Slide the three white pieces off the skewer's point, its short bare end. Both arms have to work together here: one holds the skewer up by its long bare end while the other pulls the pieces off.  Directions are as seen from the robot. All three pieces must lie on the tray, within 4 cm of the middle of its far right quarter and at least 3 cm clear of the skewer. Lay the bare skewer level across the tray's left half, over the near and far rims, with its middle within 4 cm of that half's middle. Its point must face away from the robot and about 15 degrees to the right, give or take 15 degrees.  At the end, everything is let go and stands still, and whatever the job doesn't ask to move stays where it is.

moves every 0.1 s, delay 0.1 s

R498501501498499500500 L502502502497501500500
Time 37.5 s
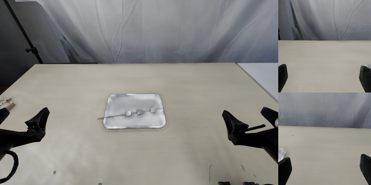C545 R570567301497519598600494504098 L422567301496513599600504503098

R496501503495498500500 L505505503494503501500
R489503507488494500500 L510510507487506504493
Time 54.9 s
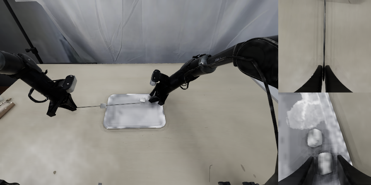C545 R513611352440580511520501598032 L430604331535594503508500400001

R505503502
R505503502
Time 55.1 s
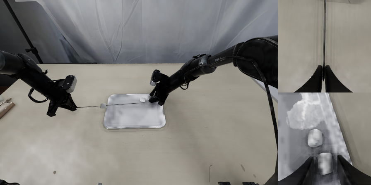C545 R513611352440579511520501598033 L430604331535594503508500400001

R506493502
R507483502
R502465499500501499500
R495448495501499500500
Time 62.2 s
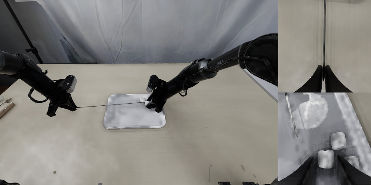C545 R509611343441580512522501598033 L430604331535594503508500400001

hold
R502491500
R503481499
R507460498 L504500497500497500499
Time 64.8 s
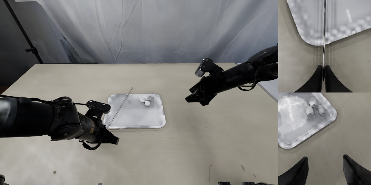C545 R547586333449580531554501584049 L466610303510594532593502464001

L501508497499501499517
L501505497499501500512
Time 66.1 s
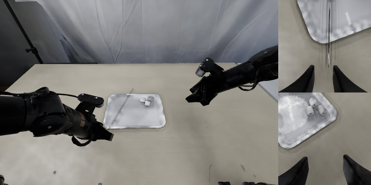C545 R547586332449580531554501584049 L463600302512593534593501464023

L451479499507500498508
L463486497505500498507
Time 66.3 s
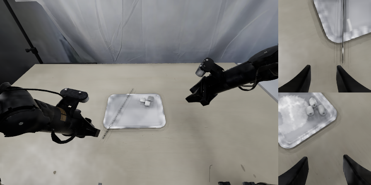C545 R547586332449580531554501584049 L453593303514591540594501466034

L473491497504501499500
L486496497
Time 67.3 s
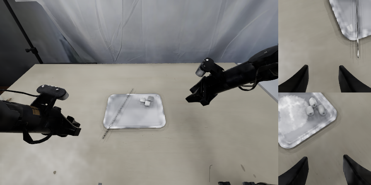C545 R547586332449580531554501584049 L444590302515589544594501465039

L500502499
L500502499
L500502499
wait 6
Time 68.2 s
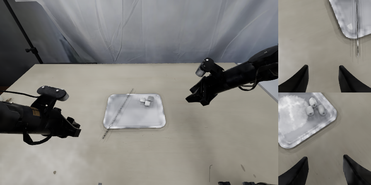C545 R547586332449580531554501584049 L444590302515589543594501465039

hold
hold
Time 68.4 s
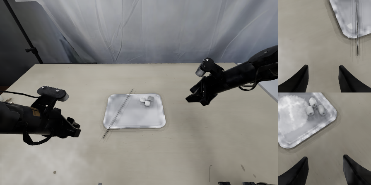C545 R547586332449580531554501584049 L444590302515589543594501465039

hold
hold
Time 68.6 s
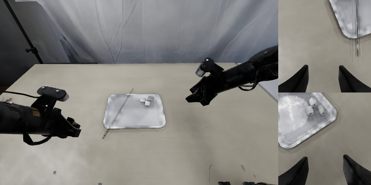C545 R547586332449580531554501584049 L444590302515589543594501465039

hold
hold
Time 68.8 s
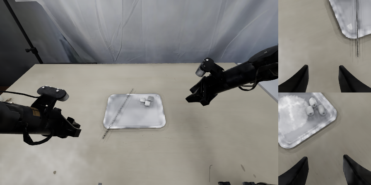C545 R547586332449580531554501584049 L444590302515589544594501465039

hold
hold
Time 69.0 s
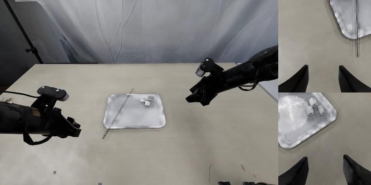C545 R547586332449580531554501584049 L444590302515589544594501465039

done
